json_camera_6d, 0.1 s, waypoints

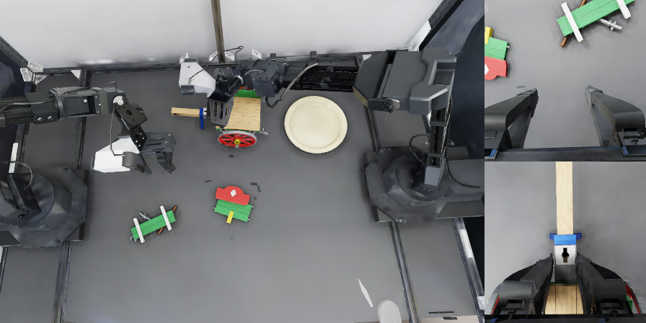R -88 -134 823, -44 25 86, 5 -95 30, 22. L -201 22 731, 22 70 68, -97 7 25, 51. Camera 810, -1 -31 -95
{"right": {"position": [-0.088, -0.134, 0.823], "rotation": [-0.895, -0.176, -0.410, 0.048, -0.952, 0.303], "gripper": 0.022}, "left": {"position": [-0.201, 0.022, 0.731], "rotation": [-0.122, 0.715, -0.689, -0.967, 0.072, 0.245], "gripper": 0.051}}

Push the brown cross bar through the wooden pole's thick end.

{"right": {"position": [-0.088, -0.134, 0.824], "rotation": [-0.899, -0.170, -0.404, 0.044, -0.952, 0.303], "gripper": 0.000}, "left": {"position": [-0.201, 0.059, 0.730], "rotation": [-0.390, 0.688, -0.612, -0.920, -0.265, 0.288], "gripper": 0.052}}
